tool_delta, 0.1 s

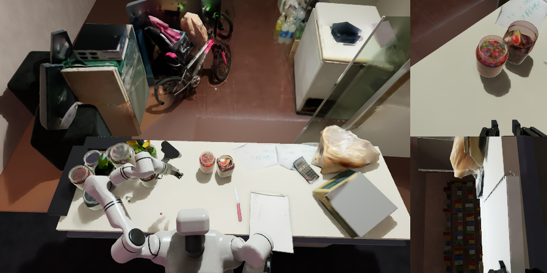R 331 1288 221, 21 7 98, -1 100 -7, 17. L -119 1080 511, 29 90 31, 73 0 -69, 25. Camera 1302, 1 83 56, 100 -1 0

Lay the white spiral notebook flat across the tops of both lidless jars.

R503479508505496500483 L500500500500500500501
